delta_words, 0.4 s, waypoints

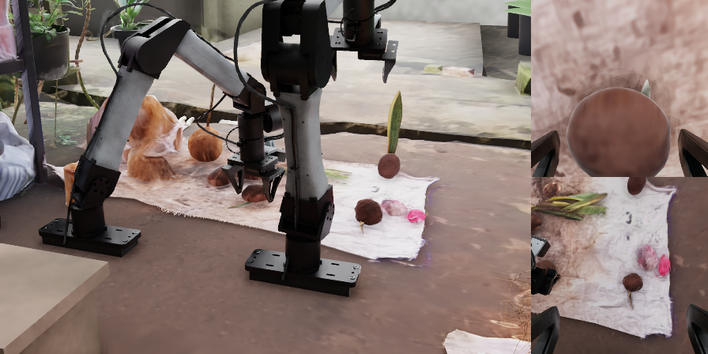R 191 202 1166, 14 88 46, 96 -1 -28, 98. L -22 500 1274, 6 99 9, 82 0 -58, 89. Camera 524, 0 34 94, 100 -1 0

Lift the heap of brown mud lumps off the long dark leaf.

L right 3 down 2 away 3 tipright 1 close 40
